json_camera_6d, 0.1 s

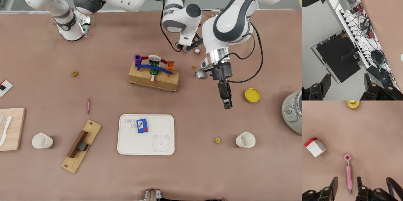R 204 -341 1181, 4 17 98, -85 52 -5, 34. L 310 23 752, 19 98 -4, 47 -5 88, 60. Camera 1050, -2 -33 -94
{"right": {"position": [0.204, -0.341, 1.181], "rotation": [0.522, 0.837, -0.166, -0.852, 0.522, -0.051], "gripper": 0.034}, "left": {"position": [0.310, 0.023, 0.752], "rotation": [-0.865, 0.181, 0.467, 0.466, -0.055, 0.883], "gripper": 0.060}}

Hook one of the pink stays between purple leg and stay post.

{"right": {"position": [0.210, -0.330, 1.189], "rotation": [0.545, 0.816, -0.192, -0.837, 0.544, -0.063], "gripper": 0.035}, "left": {"position": [0.310, 0.023, 0.752], "rotation": [-0.866, 0.181, 0.467, 0.465, -0.054, 0.883], "gripper": 0.060}}
